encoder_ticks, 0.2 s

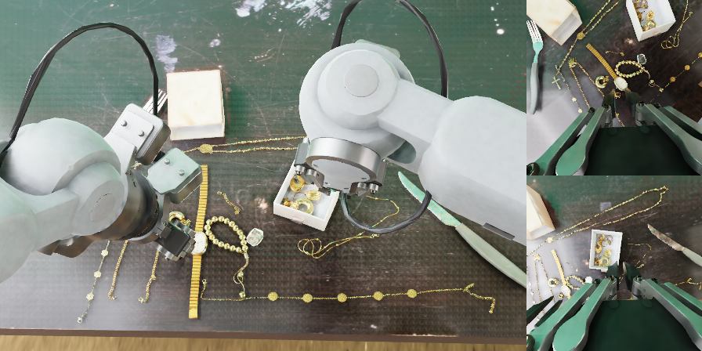R joints 10 66 -45 82 146 -12 87, 591 -66 62, 26 -6 -96, -37 -93 -4, 13. L joints -41 -53 97 -90 -104 38 -2, 562 114 31, 24 -25 -94, -69 -72 1, 18. Camera 106 69 885, 53 -6 -85, -11 -99 0
2162,2797,1532,2986,3707,1909,3042,13,1583,1447,3147,1022,862,2483,2025,18

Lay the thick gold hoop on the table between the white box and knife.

2205,2826,1473,2924,3757,1918,3020,13,1552,1429,3192,1023,845,2463,2032,18
